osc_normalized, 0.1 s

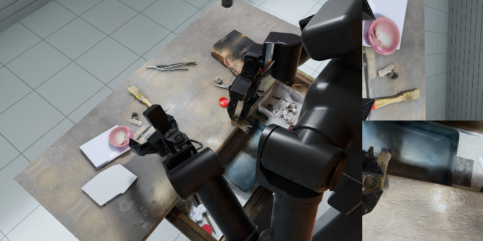R 273 -50 33, -5 24 -97, 97 23 0, 22. L 448 231 113, 82 -12 -57, -9 -99 8, 103. Camera -15 588 1026, 36 -42 -83, -76 -65 0

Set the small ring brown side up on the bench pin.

[0.000, 0.000, 0.000, 0.000, 0.000, 0.000, 0.77, -0.026, -0.039, -0.035, 0.002, 0.037, 0.017, -1.00]
